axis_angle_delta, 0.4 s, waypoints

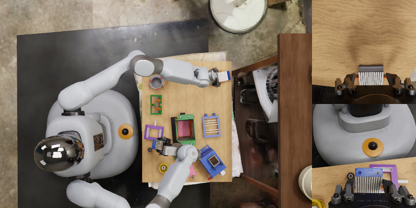R 369 -78 132, -47 12 -88, 24 97 0, 54. L 775 256 37, 48 3 -88, -7 100 0, 65. Camera 343 132 1992, 2 1 -100, 99 -12 2

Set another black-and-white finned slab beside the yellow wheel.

right position: 0.0 0.0 0.0; gripper: 1.3
left position: 0.4 0.1 -0.8; rotation: 0.73 0.28 0.62 0.1; gripper: 2.6
